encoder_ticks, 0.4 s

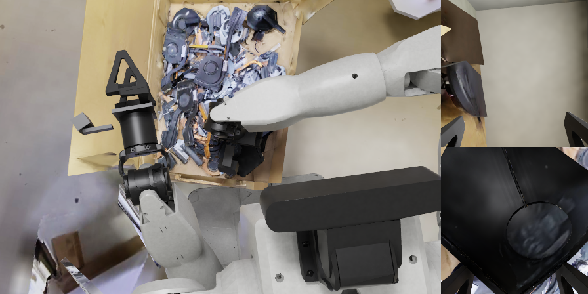R joints -62 -20 103 109 29 -23 93, 301 47 103, -9 -25 -96, 32 91 -26, 73. L joints -24 -9 8 -154 88 12 -40, 410 251 456, 100 5 -3, 4 -8 100, 89. Camera 178 121 1222, 9 -1 -100, -15 -99 0
1342,1820,3225,3285,2374,1781,3104,73,1780,1943,2145,299,3049,2189,1587,89

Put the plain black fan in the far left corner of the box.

1328,1817,3211,3299,2370,1771,3116,32,1780,1943,2145,299,3049,2189,1587,89
